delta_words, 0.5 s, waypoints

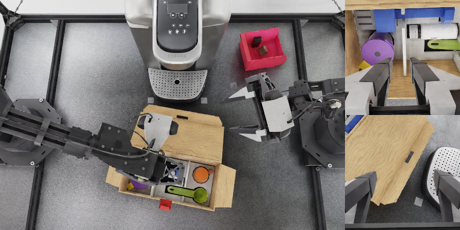R 122 610 169, -80 60 -3, -29 -35 89, 61. L -66 698 46, -3 100 1, 98 3 -19, 19. Camera 815, -2 96 27, 100 2 0

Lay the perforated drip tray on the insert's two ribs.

R left 9 down 34 away 35 tipaway 19 ccw 10 tipright 8 open 1 L right 5 up 18 tipnear 1 cw 57 open 1
